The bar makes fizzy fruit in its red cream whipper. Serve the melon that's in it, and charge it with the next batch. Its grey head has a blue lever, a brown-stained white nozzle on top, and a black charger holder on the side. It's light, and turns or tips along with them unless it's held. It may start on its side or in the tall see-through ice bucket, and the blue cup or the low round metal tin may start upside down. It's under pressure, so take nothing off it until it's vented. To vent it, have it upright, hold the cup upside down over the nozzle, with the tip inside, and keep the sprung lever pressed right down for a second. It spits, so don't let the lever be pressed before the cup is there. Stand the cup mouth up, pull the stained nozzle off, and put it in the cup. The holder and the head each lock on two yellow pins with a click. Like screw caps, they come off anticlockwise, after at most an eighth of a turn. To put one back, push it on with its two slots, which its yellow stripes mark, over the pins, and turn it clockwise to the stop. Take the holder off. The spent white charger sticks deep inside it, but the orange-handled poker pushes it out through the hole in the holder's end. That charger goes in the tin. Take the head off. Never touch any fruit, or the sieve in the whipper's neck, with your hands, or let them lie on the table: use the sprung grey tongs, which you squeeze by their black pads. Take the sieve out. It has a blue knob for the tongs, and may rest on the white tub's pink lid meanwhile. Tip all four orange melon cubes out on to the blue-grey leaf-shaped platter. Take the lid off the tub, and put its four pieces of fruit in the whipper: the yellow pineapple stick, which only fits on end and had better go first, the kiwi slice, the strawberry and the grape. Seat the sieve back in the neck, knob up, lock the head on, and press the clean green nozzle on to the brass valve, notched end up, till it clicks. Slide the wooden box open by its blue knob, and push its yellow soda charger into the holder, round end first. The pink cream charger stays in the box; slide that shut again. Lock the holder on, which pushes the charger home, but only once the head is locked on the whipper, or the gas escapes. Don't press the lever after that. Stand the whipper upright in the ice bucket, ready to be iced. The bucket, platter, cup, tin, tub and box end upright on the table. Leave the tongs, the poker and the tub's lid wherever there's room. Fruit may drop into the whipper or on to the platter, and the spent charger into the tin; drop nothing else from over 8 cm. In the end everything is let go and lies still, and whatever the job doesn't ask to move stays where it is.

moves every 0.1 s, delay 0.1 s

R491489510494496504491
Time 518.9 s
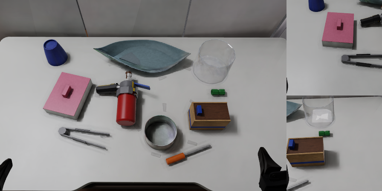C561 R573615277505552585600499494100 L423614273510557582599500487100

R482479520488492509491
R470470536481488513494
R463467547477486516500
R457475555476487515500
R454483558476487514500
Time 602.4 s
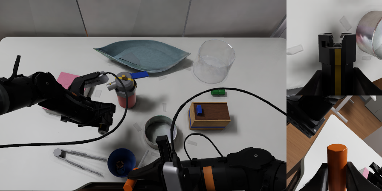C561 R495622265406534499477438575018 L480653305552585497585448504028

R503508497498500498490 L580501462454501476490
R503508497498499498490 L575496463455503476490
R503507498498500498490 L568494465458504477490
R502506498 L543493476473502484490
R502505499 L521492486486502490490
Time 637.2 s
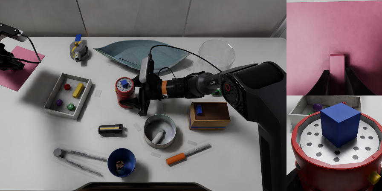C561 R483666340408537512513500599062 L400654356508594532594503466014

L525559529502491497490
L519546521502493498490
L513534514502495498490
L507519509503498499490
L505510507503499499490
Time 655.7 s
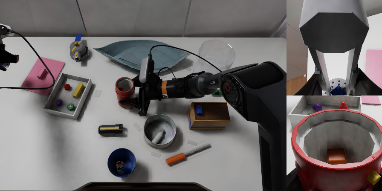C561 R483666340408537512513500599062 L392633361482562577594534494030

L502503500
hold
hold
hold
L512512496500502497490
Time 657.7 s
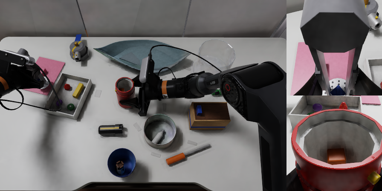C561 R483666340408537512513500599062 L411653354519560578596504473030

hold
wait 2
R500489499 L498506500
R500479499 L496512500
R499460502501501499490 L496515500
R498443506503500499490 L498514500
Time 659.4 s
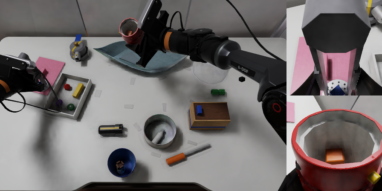C561 R496625373437545563545455577062 L410658354519559579596504474034

R537462551524524474490 L500474499
R522470529516515482490 L499481500
R505473510510505492490 L497489502
R490471500507498501490 L496493503
R482467497506495504490 L496494503
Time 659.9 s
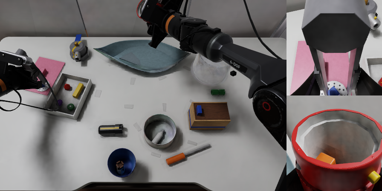C561 R510625386467547582545431557062 L411653353521559578596502473034

R482467497506495504490 L496494503
R483467498506495504490 L496494504
R486471498506496504490 L497495503
R491477498504497503490 L498497502
R495484498503498502490
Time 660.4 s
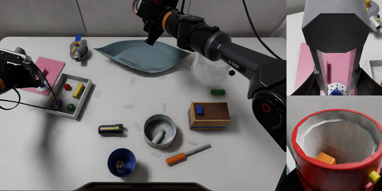C561 R505619386463542583545430556062 L410651353519559578596504473034

R498493499
hold
hold
hold
R512517504499505493490 L500497500
R523532508498510486490 L501494500
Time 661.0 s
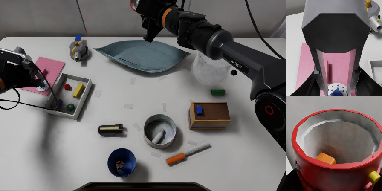C561 R505616386462541583545429555062 L410651354519559578596504473034

R536552512497516477490 L501495500
R545568514496521471490 L501497500
R548574514495521468490
R548571513495521468490
R535553511497512468490
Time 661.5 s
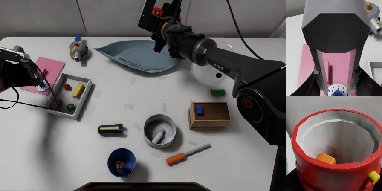C561 R519639390498552585531419550062 L410650354519559578596504474034

R523536509497504467490
R510521507497496468490
R502515505496492468490
R500514504495490469490
R500515503495490469490
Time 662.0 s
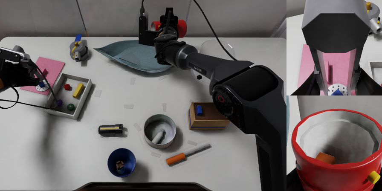C561 R522648394514552584493416553062 L410650354519559578596504474034

R501515502495491470490
R501515501496493471490
R501512500498495474490
R500510499499496476490
R500509499500497477490
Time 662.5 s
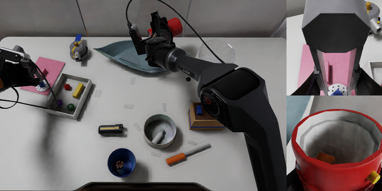C561 R520651394520550584460426554062 L410650354519559578596504474034

R500506500501497476490
R501504499501499476490
R501502498501500477490
R501499497502503477490
R502497496503505478490
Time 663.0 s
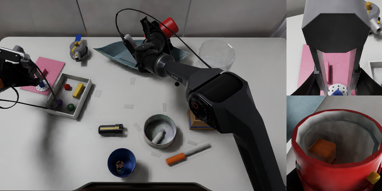C561 R517652394528544585440438551062 L410650354519559578596504474034

R502497496503506478490
R502497495502506479490
R504498496502505483490
R506500496501504486490
R507501497501503491490
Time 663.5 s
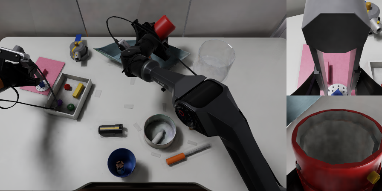C561 R515650393539535585431450552062 L410650354519559578596504474034

R507502498501503493490
R506502499501502494490
R506502499501502494490
R505502499500501495490
R503501499500501497490
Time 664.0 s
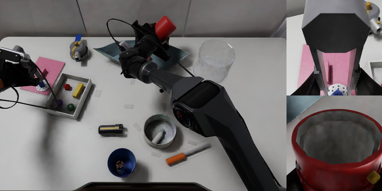C561 R517651393543533584430453553062 L410650354519559578596504474034

hold
hold
hold
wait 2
R505499501500500515490 L506495509498500508500
R509498503500500529490 L512489517496499516500
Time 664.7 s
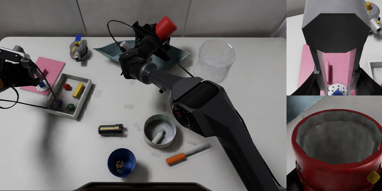C561 R517651393543533584430453554062 L410650354518560578596505474034

R515497504500501545490 L524485519493499520500
R520494505500503555490 L532484515490499520500
R521489501504509559490 L529492512486494514500
R513492499503509542490 L519499506487494507500
R509490495505512542490 L516506506483492502500
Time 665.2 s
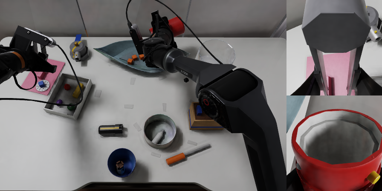C561 R524648394522550584476419554062 L420642362500570571593526475034

R504484492504512540490 L525513502476491499500
R505477491504515544490 L536515500471488497500
R501464491499510534490 L547521492466492497500
R497456490495504525490 L553527486463495495500
R486450488493495518490 L552535483463501494500
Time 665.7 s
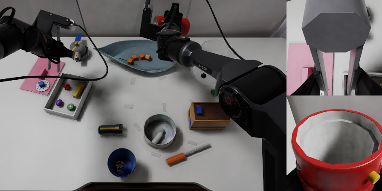C561 R525639391512556582521418553062 L434646364494591542597515480034

R476444489494489516490 L549539482465506493500
R467443495503485522490 L532529485477506495500
R462444501511484528490 L517518489487504497500
R454453498514482537490 L507508493494502499500
R450463491513479542490 L504504496497501499500
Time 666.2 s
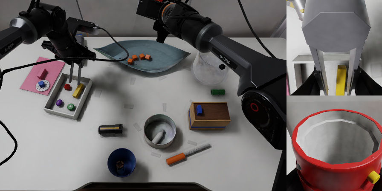C561 R513619389484553583531423555062 L445654361501599515596503474034

R454476482507480539490 L504504497
R460485475499482532490 L503505496
R458490462492478532490 L503504497
R457498444482472531490 L502503498
R455507427473467531490 L501502499
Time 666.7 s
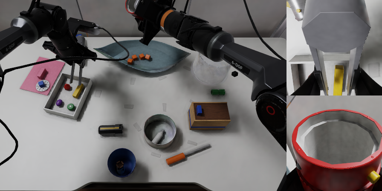C561 R497617379444538574546440565062 L446655360502599513596502474033

R463514418467469525490
R473517416464472520490
R483525432469478514490
R489532448475482510490
R492549466483486508490
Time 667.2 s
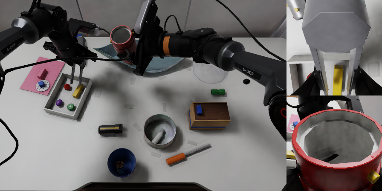C561 R486626351416544532526481595062 L446655360502599513596502473033

R492566475486488508490
R494577479489491509490
R496577480490493511490
R499563483493496511490
R500550487495499511490
